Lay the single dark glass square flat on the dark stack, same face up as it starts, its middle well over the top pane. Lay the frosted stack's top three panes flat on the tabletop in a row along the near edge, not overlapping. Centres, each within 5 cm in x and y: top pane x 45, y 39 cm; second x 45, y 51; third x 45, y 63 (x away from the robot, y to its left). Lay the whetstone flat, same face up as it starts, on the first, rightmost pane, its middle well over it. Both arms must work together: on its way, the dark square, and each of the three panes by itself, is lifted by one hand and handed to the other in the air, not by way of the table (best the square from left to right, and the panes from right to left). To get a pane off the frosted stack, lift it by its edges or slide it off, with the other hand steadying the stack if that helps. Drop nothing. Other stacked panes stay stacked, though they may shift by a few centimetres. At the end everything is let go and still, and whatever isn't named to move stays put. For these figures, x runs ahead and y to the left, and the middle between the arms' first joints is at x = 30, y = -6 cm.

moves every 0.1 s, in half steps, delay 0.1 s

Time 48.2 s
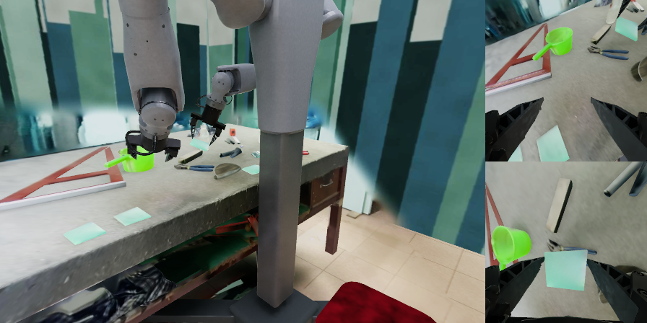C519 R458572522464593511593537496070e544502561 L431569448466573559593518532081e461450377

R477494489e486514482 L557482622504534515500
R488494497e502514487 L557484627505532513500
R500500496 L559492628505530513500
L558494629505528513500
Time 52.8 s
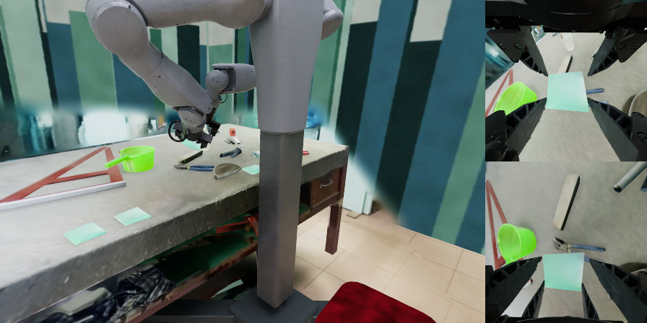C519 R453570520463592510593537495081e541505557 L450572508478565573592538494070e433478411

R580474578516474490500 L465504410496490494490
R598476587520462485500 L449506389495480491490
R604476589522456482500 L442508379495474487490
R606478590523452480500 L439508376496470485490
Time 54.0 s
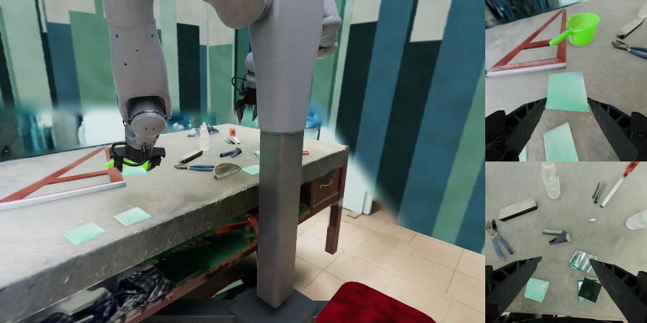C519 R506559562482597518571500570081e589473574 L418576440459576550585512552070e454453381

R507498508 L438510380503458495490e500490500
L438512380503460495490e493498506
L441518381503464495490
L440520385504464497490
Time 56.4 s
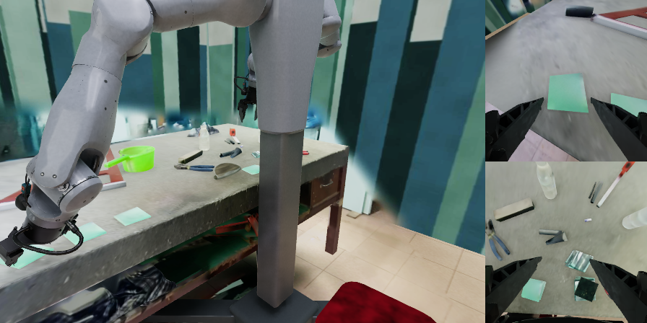C519 R508558564482597518572500570081e591472573 L386599376440577523535500594081e441482399

hold
L499498502
L500496500
L504474506
L508452511
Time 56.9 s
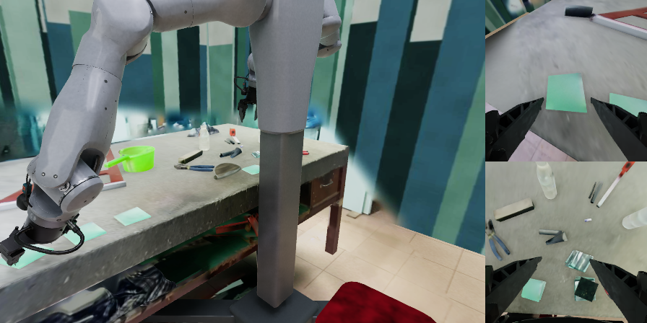C519 R508558564482597518572500570081e591472573 L387598377441577523536499593081e441480398

L511442532496500500480
L511456538495502502480
L511454561499502502489
L509464546498504499500
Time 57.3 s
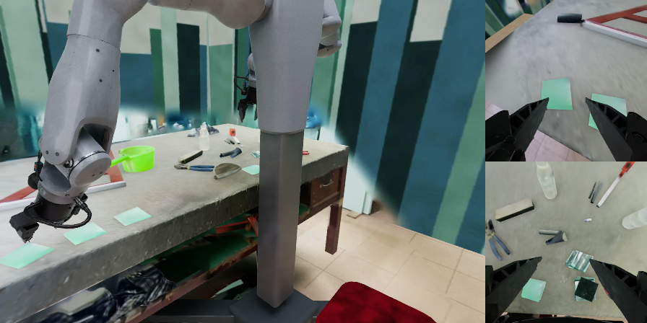C519 R508558564482597518572500570081e591472573 L390590383443579521540504592063e444465391

L506454571496506503500
L524454598487514498500
L528450624487518498500
L530458623486522496500
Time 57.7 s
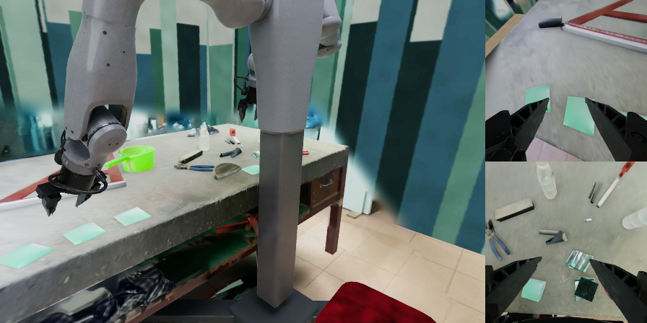C519 R508558564482597518572500570081e591472573 L395582399446582519548511587063e455456381

L536468625485524495500
L535472623483526494500
L537476628484528492500
L535478627482530491500
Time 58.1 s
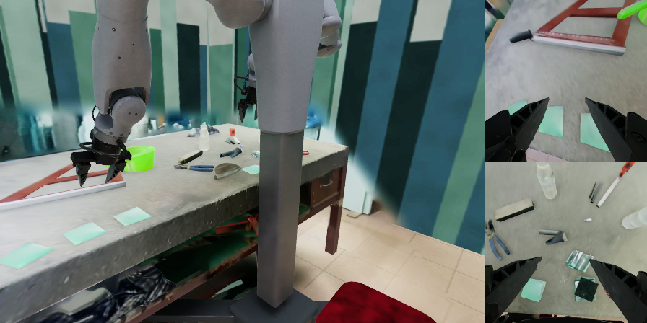C519 R507558564482597518572500570081e591472573 L401577420452586517561519577063e457453379

L537482633484532492500
L534484634484534492500
L536488634485534490500
L533488635487536490500
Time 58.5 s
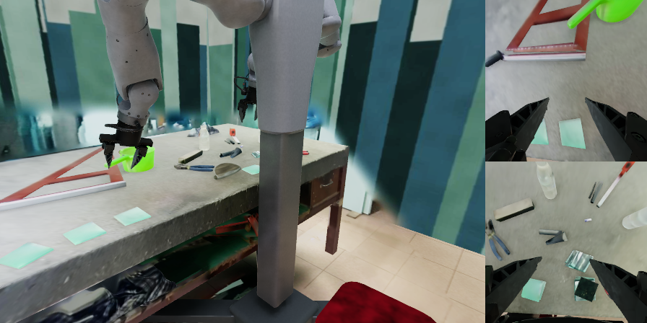C519 R507558564482597518572500570081e591472573 L409573448462592512579525556063e448459387

L536492634485536489500
L534494634485536490500
L533496635487536490500
L532498633489536490500
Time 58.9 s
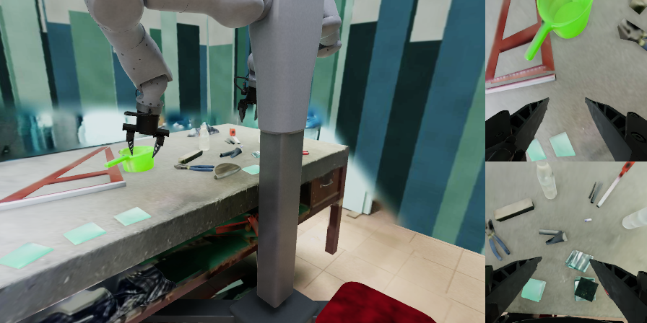C519 R507558564482597518572500570081e591472573 L416572470472595509591524534063e437466400

L531500630489536490500e459536614
L536502630490534489500
L536506630492532489500
L534508629492534489500
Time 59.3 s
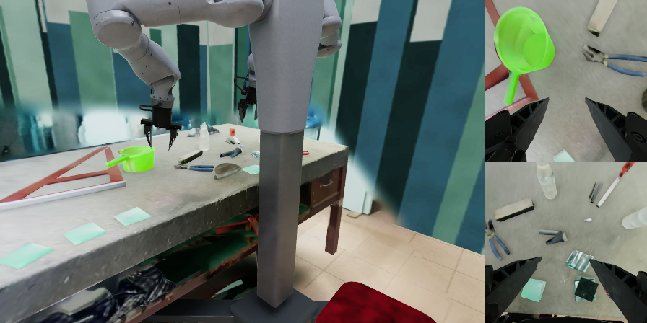C519 R507558564482597518572500570081e591472573 L423573496482598506598518508063e428474423

L528510626491532491500e496470658
L525510625493530492500
L527514626493530492500
L530518623494526493500
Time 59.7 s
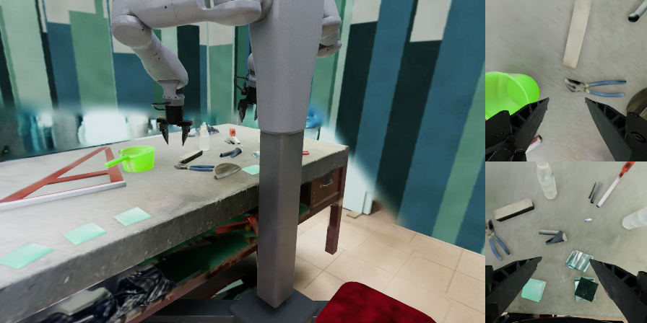C519 R507558564482597518572500570081e591472573 L431575521492600504598508484063e427470453

L530524623496524494500e572492647
L528528618496522494500e591504643
L514526597497516501500
L512532577499508502500
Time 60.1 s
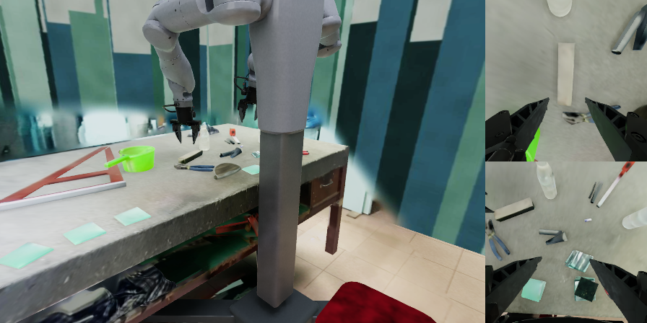C519 R507558564482597518572500570081e591472573 L439580548500600501594500466063e442471484

L511536536
L505532513
L501520498
L501508498
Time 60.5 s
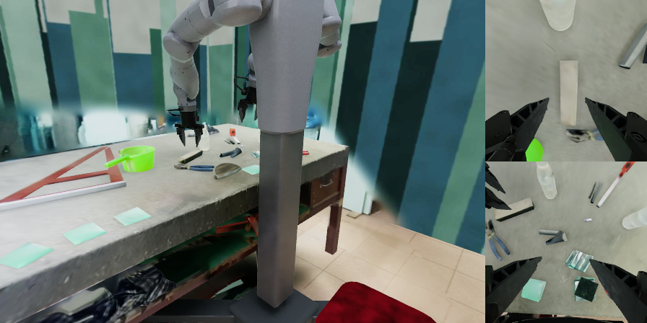C519 R507558564482597518572500570081e591472573 L440586556500600501593500464063e452478493

hold
hold
L501512498
L502522496
L503540493
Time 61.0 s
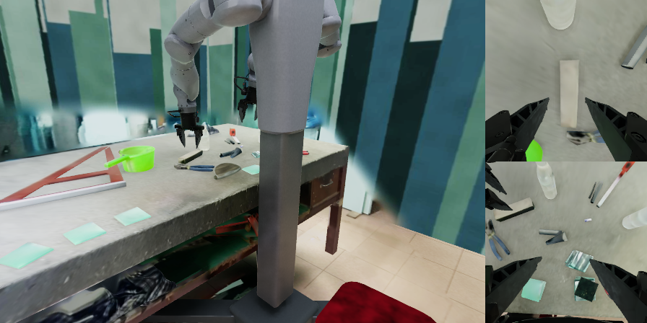C519 R507558564482597518572500570081e591472573 L440588556500600501593500464063e454480493

L503550493
L505544494
L504530495
L501514498
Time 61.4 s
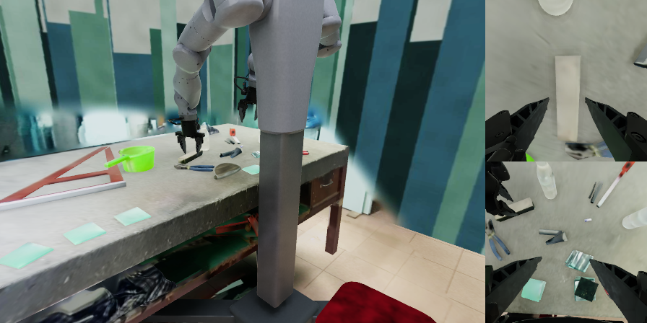C519 R507558564482597518572500570081e591472573 L440596555500600501593500464063e459487494

L501506498
hold
hold
hold
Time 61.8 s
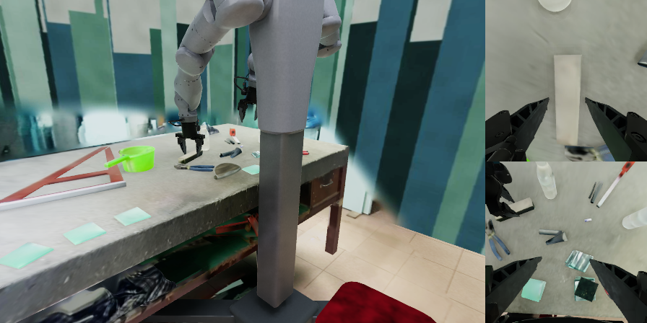C519 R507558564482597518572500570081e591472573 L441597555500600500593500464063e461489494

L500500500500502500462
L500500500500502500462
L500500500500500500476
L500500500500500500488
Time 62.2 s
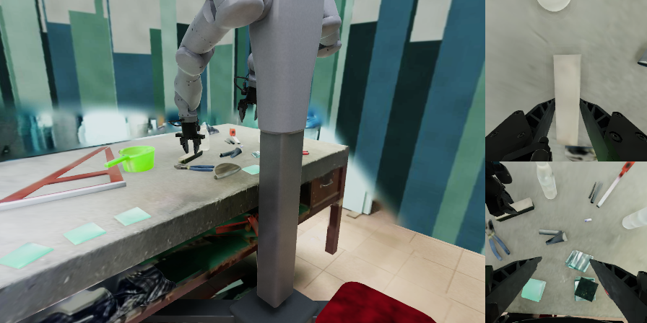C519 R507558564482597518572500570081e591472573 L441597555500600500593500463037e461489494

L500500500500500500488
L500500500500500500488
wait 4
L500486500
L499470497
L493446468500496500490
L484432439500494500490
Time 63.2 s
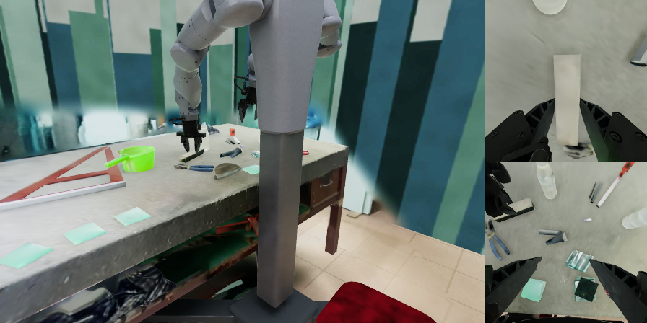C519 R507558564482597518572500570081e591472573 L441594553500600500593500463037e455484491

L483436406501492498490
L481450387501488498490
L484464375499484497490e425440396
L483470377501482498490e442444397
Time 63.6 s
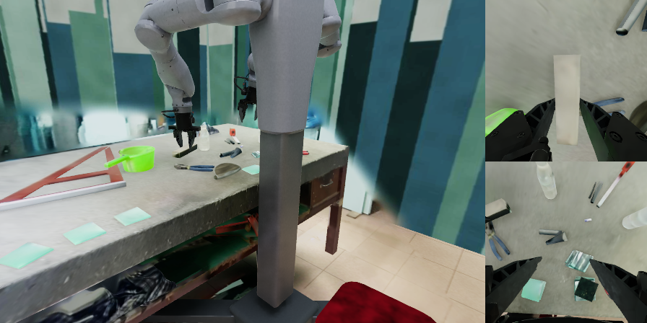C519 R507558564482597518572500570081e591472573 L438585536499600500595501469037e436471477

L479476372500484500490
L480482371500482500490
L484486371501480498490
L485488373501478498490e485466391
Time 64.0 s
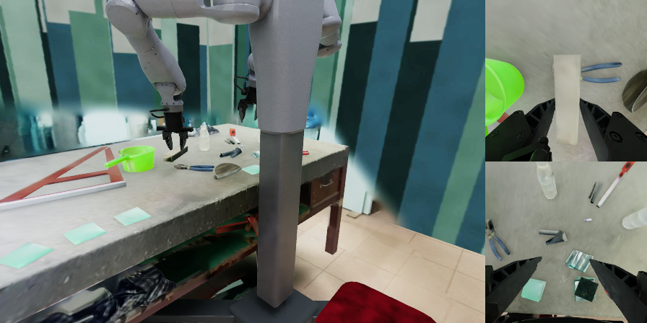C519 R507558564482597518572500570081e591472573 L435580510499600499598501481037e426463455

L483492372500478500490e495466394
L481492372500480500490
L483496372501478498490
L485498373503478499490
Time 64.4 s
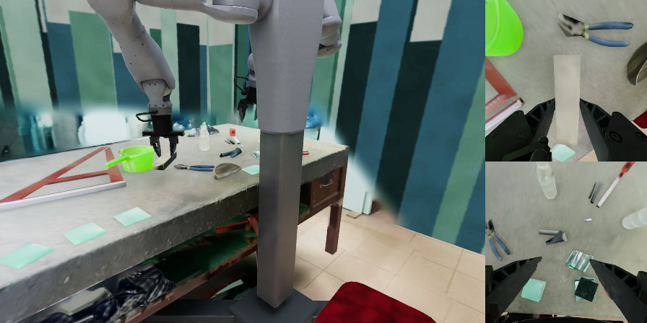C519 R507558564482597518572500570081e591472573 L431579484500600499600500495037e425457432

L487502374502478501490
L488504372501478498490
L487508374501478498490
L486512376501478498490
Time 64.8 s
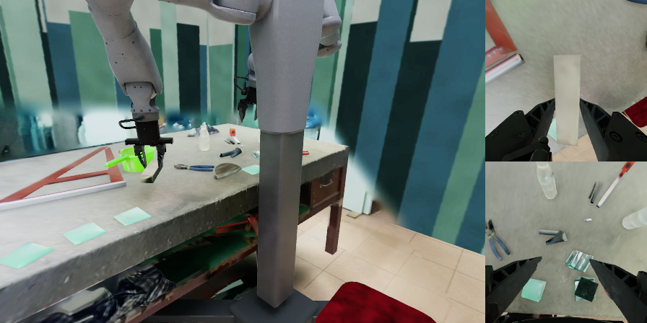C519 R507558564482597518572500570081e591472573 L428580457499600499600501508037e433458406

L489520379503480499490
L485526382502478501490
L488542395503482499490
L489556406501488498490
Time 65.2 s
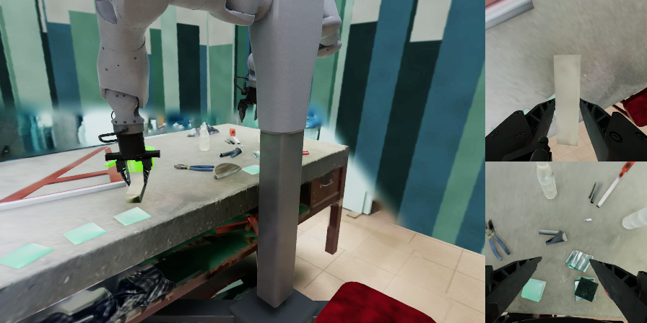C519 R507558564482597518572500570081e591472573 L424585430500600500598500521037e453467383

L495554440498494499490
L500548476
L497528501
L494514499e460482532
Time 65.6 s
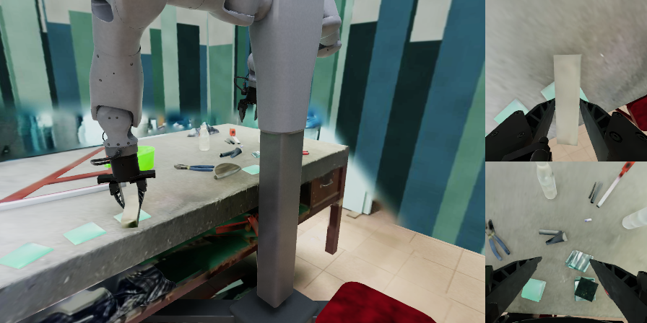C519 R507558564482597518572500570081e591472573 L424595420501600500597499526037e451467384

L495504502e474486521
L496500498
hold
hold
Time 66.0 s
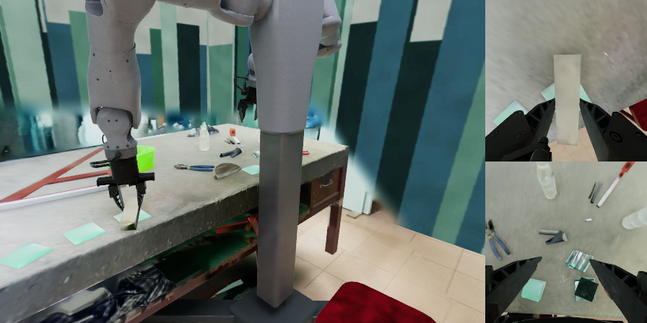C519 R507558564482597518572500570081e591472573 L423596420500600500597500525037e446465388

hold
hold
L499500502500500500527
L499500502500500500527
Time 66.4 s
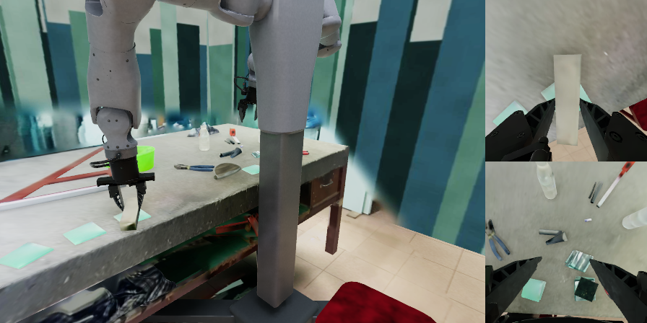C519 R507558564482597518572500570081e591472573 L423596420500600500597500525041e446464388

L498500499500500500519
hold
hold
hold
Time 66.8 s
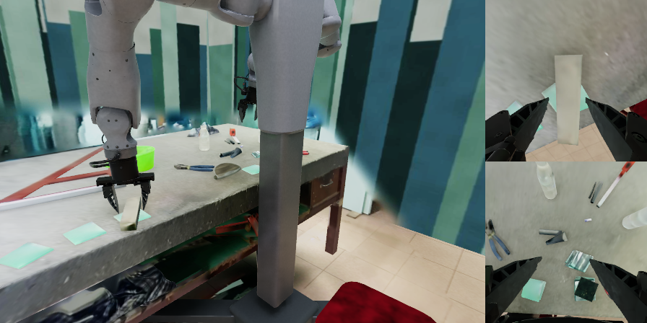C519 R507558564482597518572500570081e591472573 L423596420500600500597500525063e446464388

hold
L500498500
L500496500
L502472501
L504450500
L501426503
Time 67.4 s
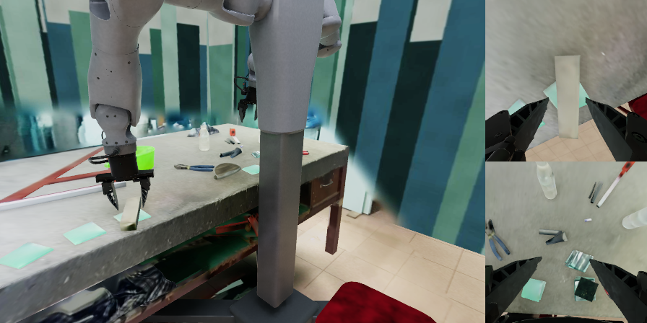C519 R507558564482597518572500570081e591472573 L423593420500600499597500524063e452466384

L500412500
L498430499
L496452498
L500478496e506484496
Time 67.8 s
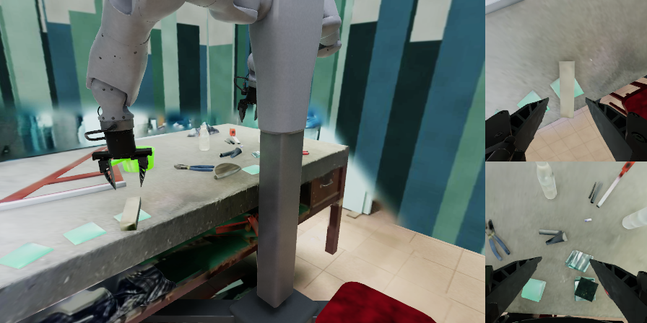C519 R507558564482597518572500570081e591472573 L423578420500600500597500525063e463465376

L499494497e497488501
L500500496
hold
hold
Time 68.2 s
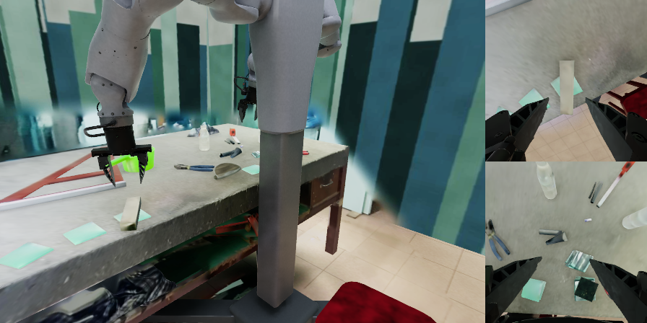C519 R507558564482597518572500570081e591472573 L423577420500600500597500525063e464463375

hold
hold
hold
hold
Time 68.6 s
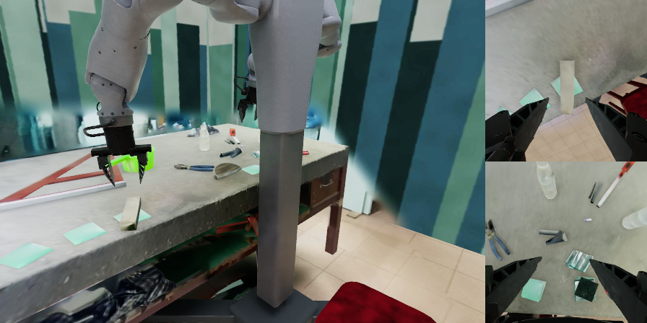C519 R507558564482597518572500570081e591472573 L423577420500600500597500525063e464463375

hold
hold
hold
hold
